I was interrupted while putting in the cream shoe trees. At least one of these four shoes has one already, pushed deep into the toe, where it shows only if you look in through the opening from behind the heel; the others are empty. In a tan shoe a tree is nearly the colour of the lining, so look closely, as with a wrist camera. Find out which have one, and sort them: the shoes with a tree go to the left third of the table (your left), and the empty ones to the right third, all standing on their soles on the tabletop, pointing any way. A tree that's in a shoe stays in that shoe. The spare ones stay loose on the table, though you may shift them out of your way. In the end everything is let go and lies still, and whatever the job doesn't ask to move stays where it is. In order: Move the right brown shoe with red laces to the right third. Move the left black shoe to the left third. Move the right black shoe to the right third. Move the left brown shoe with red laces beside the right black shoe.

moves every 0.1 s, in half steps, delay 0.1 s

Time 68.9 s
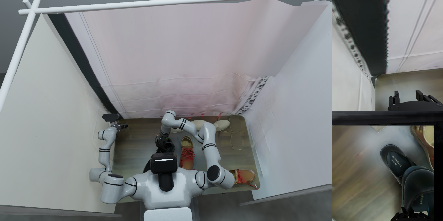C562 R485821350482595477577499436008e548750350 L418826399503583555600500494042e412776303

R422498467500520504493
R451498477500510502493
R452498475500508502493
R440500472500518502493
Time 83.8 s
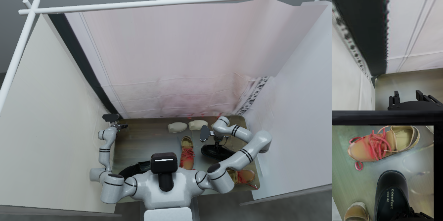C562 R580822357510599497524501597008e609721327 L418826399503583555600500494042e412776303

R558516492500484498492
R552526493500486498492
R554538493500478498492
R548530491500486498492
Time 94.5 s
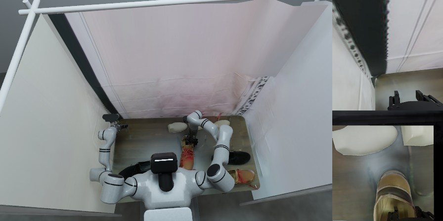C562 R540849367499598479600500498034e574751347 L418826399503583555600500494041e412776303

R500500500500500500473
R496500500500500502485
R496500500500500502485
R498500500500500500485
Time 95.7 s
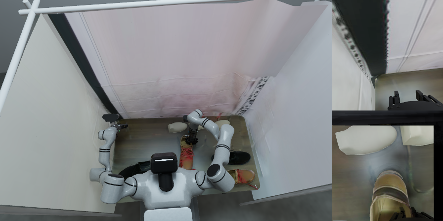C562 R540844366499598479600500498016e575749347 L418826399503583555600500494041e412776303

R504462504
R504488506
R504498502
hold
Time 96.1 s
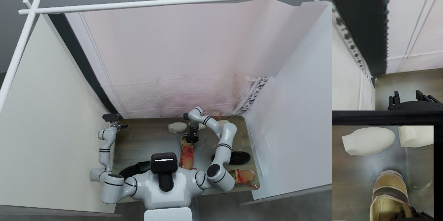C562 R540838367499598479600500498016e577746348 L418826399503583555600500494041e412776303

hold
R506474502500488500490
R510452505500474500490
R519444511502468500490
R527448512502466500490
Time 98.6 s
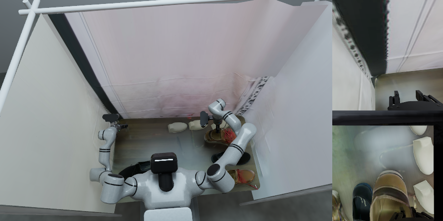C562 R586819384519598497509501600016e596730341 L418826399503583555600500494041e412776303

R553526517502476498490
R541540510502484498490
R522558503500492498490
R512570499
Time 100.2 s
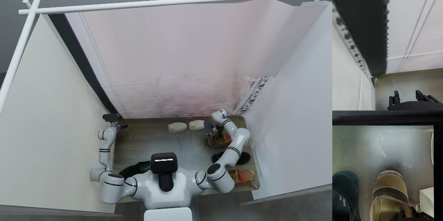C562 R594847387519598501492500600016e593745339 L418826399503583555600500494041e412776303

R506510498
R508504500
R510502499
R508500500
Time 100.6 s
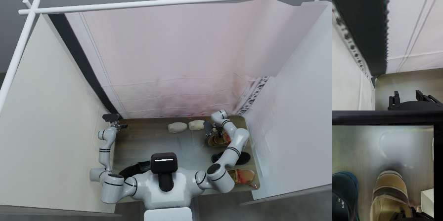C562 R594848387519598501492500600016e592746340 L418826399503583555600500494041e412776303

R506500498
R506500498
R506500500
R506500500
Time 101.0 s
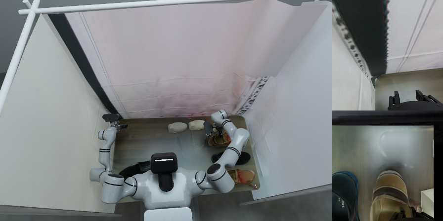C562 R594848387520598501491500600016e592746339 L418826399503583555600500494041e412776303

hold
hold
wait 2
R500500500500500500526
R500500500500500500526
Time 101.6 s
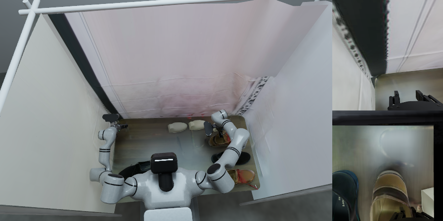C562 R595848387520598501492500600018e592746339 L418826399503583555600500494041e412776303

R500500500500500500520
R498502500500500500505
hold
hold
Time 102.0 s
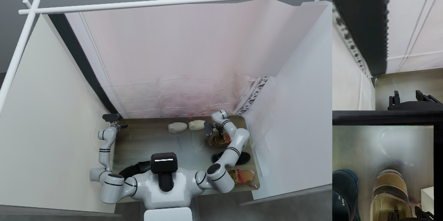C562 R595848387521598501491500600040e593745339 L418826399503583555600500494041e412776303

hold
R492472500
R488446499
R490428503
R496424502
R490436505
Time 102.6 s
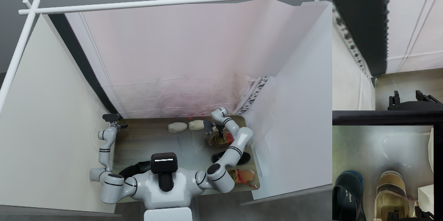C562 R593838386521598501491501600040e595740339 L418826399503583555600500494041e412776303

R486448503
R488472503
R498490502
hold
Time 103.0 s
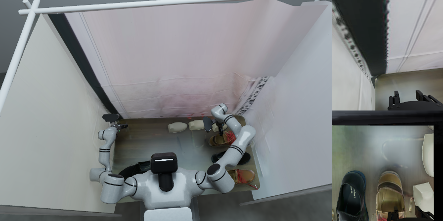C562 R591830387521598501491500600040e596735340 L418826399503583555600500494041e412776303

hold
hold
hold
hold
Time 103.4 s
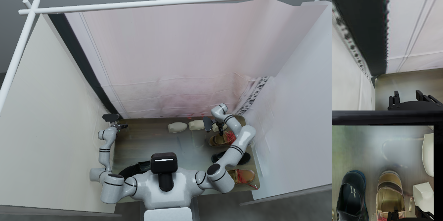C562 R591830387521598501491500600040e597735340 L418826399503583555600500494041e412776303

hold
hold
hold
hold
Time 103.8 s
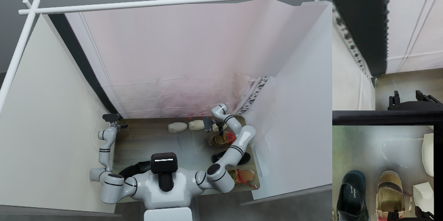C562 R591830387521598501491500600040e597735340 L418826399503583555600500494041e412776303

hold
hold
hold
hold
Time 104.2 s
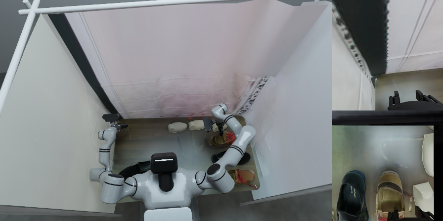C562 R591830387521598501491500600040e597735340 L418826399503583555600500494041e412776303

done
